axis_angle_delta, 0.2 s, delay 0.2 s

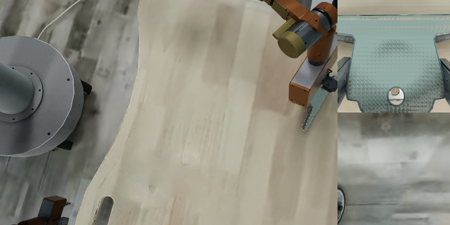R 395 -410 -399, 12 3 -99, 2 -100 -2, 84. L 1049 164 47, 40 -14 -91, -34 -94 -1, 53. Camera 743 -121 748, -5 19 -98, 96 27 0

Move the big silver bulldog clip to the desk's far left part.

right position: 0.0 -0.2 -0.1; rotation: -0.62 -0.77 -0.14 0.1
left position: -0.2 0.2 -1.1; rotation: 0.10 0.41 0.91 0.6; gripper: 8.4
